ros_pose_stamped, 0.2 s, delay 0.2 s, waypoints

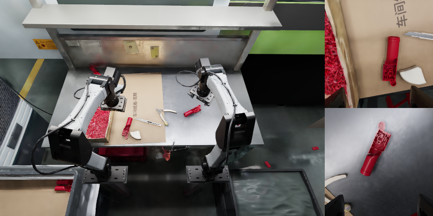R 323 -213 335, 17 -3 -99, -57 -82 -7, 70. L 270 194 330, 15 -2 -99, -12 -99 0, 62. Camera -184 -7 1077, 53 -2 -85, -1 -100 2
right_pose: {position: {x: 0.3234, y: -0.2127, z: 0.3349}, orientation: {x: -0.949, y: 0.302, z: -0.086, w: 0.009}}
right_gripper: {position: 0.0702}
left_pose: {position: {x: 0.2703, y: 0.1945, z: 0.3301}, orientation: {x: 0.995, y: -0.060, z: 0.077, w: 0.007}}
left_gripper: {position: 0.0622}

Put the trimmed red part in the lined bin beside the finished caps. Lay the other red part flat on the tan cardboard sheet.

right_pose: {position: {x: 0.3376, y: -0.1935, z: 0.2847}, orientation: {x: -0.905, y: 0.424, z: -0.040, w: 0.017}}
right_gripper: {position: 0.0695}
left_pose: {position: {x: 0.2714, y: 0.1728, z: 0.2803}, orientation: {x: 0.997, y: -0.078, z: 0.027, w: 0.002}}
left_gripper: {position: 0.0616}
